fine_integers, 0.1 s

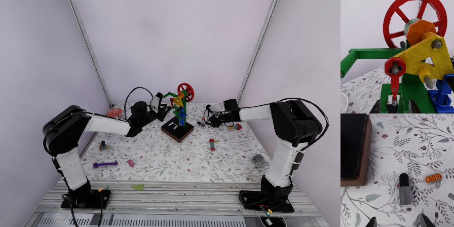R 446 -239 86, 52 55 -66, 73 -69 0, 46. L 399 38 244, 72 -69 -3, -69 -72 0, 29. Camera -176 4 666, 77 2 -64, 1 -100 -2
44607,-23878,8564,-23798,-10261,-10840,4567,39885,3823,24392,18081,-7291,17511,2931

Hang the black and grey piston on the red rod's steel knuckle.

44515,-24881,7511,-24005,-10237,-9875,4668,39876,3813,24393,18079,-7293,17509,2992
